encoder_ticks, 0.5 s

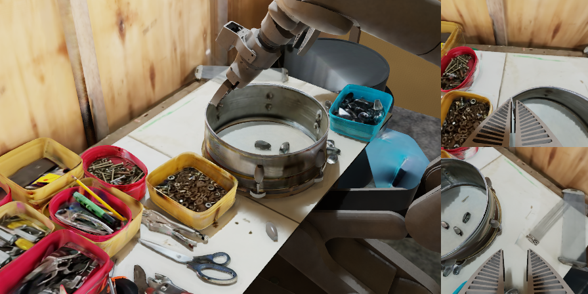R joints 47 -69 -130 -109 91 -61 13, 535 -263 216, 30 26 -92, 64 -77 0, 41. L joints -40 37 132 -116 -157 4 52, 605 101 205, 55 -1 -84, -2 -100 0, 5. Camera 49 1015 881, 40 -68 -61, -86 -51 0
2586,1258,568,810,3085,1353,2194,41,1587,2469,3556,728,264,2097,2644,5

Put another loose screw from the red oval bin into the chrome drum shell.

2586,1258,568,810,3085,1353,2194,42,1620,2392,3577,696,273,1999,2617,1
